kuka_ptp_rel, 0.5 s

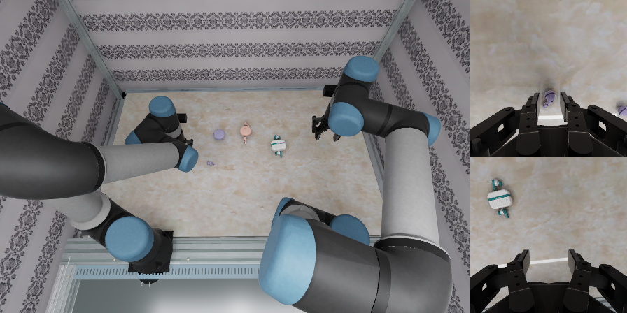R joints -203 -116 127 -102 -90 -17, 327 -302 228, 0 0 -100, -11 -99 0, 50. L joints -211 -88 139 -141 -90 -30, 379 237 44, 0 0 -100, -2 -100 0, 27. Camera -155 -2 951, 49 1 -87, 0 -100 -2

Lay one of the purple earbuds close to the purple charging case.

R: GRIP(49.7)
L: PTP_REL {A1 -0.06, A2 2.83, A3 1.05, A4 -3.92, A5 0.00, A6 0.28}
L: GRIP(20.3)
